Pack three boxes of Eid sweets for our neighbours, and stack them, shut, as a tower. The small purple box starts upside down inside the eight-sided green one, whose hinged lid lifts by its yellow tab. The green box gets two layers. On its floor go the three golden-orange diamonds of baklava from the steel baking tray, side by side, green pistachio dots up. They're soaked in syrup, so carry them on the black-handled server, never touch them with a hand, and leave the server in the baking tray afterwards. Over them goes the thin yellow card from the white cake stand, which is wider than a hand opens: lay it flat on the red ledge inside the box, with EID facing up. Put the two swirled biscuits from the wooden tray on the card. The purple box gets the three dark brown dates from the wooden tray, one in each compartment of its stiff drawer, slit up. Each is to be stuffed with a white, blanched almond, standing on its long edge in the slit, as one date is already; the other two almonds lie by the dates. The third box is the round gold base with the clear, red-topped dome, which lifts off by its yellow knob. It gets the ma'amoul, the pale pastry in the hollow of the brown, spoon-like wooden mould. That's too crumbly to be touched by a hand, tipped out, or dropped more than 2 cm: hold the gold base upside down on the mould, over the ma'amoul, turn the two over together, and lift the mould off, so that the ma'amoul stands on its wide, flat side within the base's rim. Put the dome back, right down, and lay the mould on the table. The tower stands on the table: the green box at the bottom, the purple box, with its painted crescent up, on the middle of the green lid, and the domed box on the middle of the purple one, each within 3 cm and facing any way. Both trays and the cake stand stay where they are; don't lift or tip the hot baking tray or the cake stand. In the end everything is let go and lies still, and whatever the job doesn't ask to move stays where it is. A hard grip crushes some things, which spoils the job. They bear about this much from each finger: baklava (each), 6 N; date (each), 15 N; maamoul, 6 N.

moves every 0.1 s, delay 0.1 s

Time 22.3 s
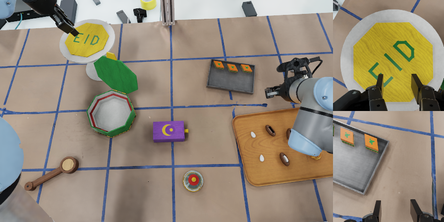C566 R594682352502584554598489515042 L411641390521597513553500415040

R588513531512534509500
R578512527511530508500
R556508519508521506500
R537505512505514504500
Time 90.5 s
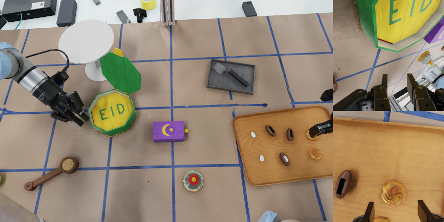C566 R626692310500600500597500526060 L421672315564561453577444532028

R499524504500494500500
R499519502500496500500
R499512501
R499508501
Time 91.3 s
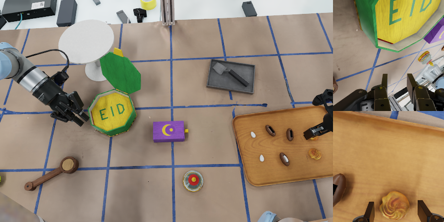C566 R625699311500600500595500533050 L421672315564561453577444532028

R500501501500500500466
R500500501500500500476
R500500501500500500476
R500500501500500500476
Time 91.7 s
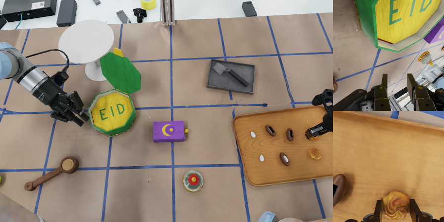C566 R625699311500600500595500533039 L421672315564561453577444532028

R500488500 L494490505
R500476500 L488480509
R487459501 L486463520502502502472
R475444503 L486450530505504504472
R451449506 L504445544512509509472
R432457508 L521444555518514513490
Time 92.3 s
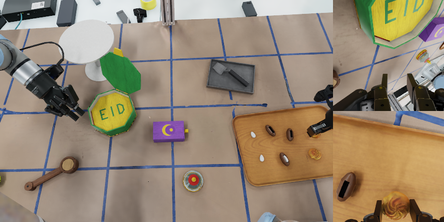C566 R623692311500600499595500533039 L418665320562563453578445530024

R416468510 L538445563523518517481
R407477511 L548447569526520519500
R401482511 L555451573529522521500
R399484511 L558453575530522521500
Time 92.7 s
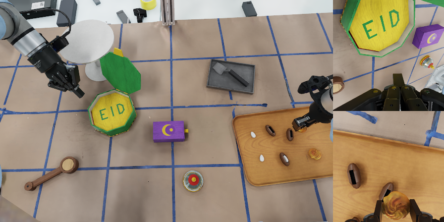C566 R604683313500600499595500533039 L424652334548577458587452511000

R398485511 L561458577531523522500
R398486512 L562463579531523522500
R397486512 L563468580531523522500
R397488512 L564472581531524522500
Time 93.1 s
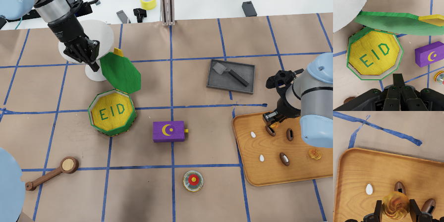C566 R580680317500600500595500533039 L438642352525593472594470483000

R397489511 L557477572528521520500
R396490511 L550480563525518518500
R396491511 L536486544517513512500
R396492512 L524491528511508508500
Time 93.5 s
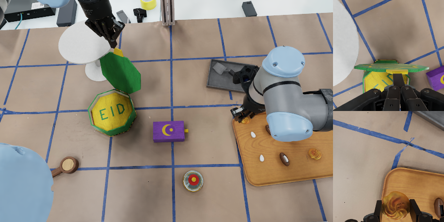C566 R555677320500600500595500533039 L452636369505600492592492462000

R396493512 L514496516506505504500
R396494512 L507499508503502502500
R396495512 L503500504
R396496511 L502501502
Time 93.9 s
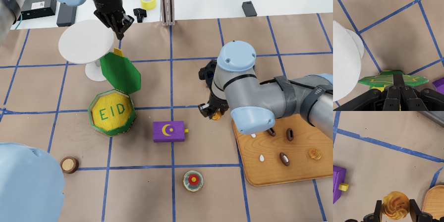C566 R531675323500600500595500533039 L456634374500600499590500457000

R396497511
R396498511
R396499512
R396500512
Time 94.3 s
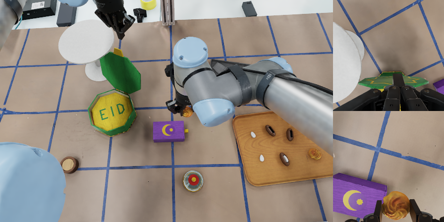C566 R506674326500600500595500533039 L456635375500600500590500456000

R396501512
R396502512
R396502512
R396502512
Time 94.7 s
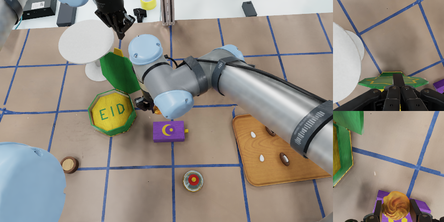C566 R481675329500600500595500533039 L456635375500600500590500456000

R396503512
R396503511
R398505511
R400508511
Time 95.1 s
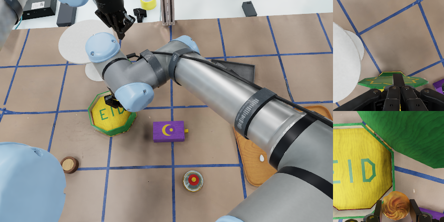C566 R456675332501600500595500533039 L456635375500600500590500456000

R415520509
R430532508
R453540505
R470544503
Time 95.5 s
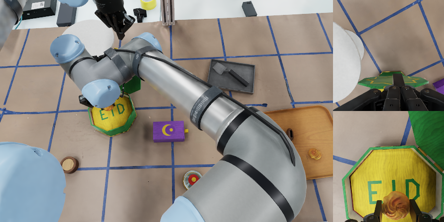C566 R435679335501600500595500533039 L456635375500600500590500457000

R484536502
R492526501
R496516501
R498509501
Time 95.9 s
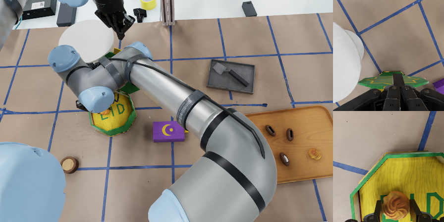C566 R429688335501600500595500533039 L456635375500600500590500457000

R500505501500500501515
R500502500500500500516
R500501500500500500516
R501500501500500500516
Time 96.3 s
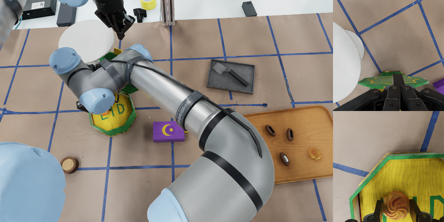C566 R429690335500600500595500533039 L456635375500600500590500457000

R501500501500500500515
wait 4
R499487500
R499475499
R508458497500500500505
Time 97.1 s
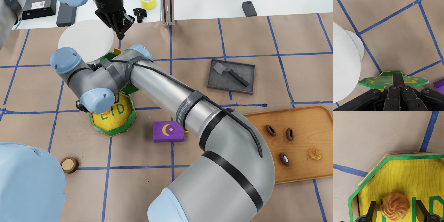C566 R429690335501600500595500533055 L456635375500600500590500457000

R517443496501500501505
R541450490501500501505
R563462485500500500505
R580476480
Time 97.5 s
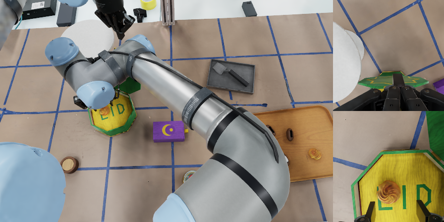C566 R433679334500600500595500533058 L456635375500600500590500457000

R591486478
R597492476
R600495475
R601496474
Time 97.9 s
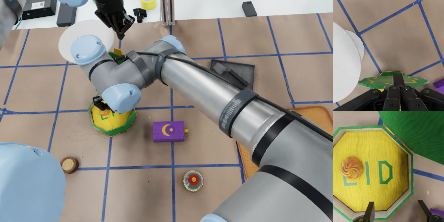C566 R454675330501600499595500533060 L456635375500600500590500457000

R601497474
R602498474
R602498474
R602499474
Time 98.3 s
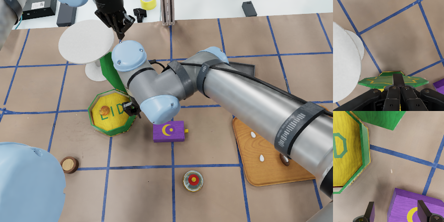C566 R478675324501600499595500533060 L456635375500600500590500457000

R601500474
R601501475
R601502475
R601504475
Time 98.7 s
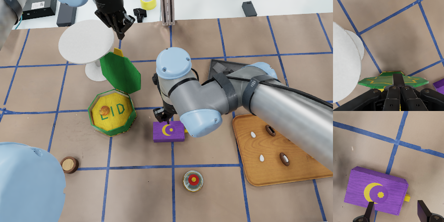C566 R503675318501600499595500533060 L456635375500600500590500457000

R601505475
R601506474
R601506474
R600507474
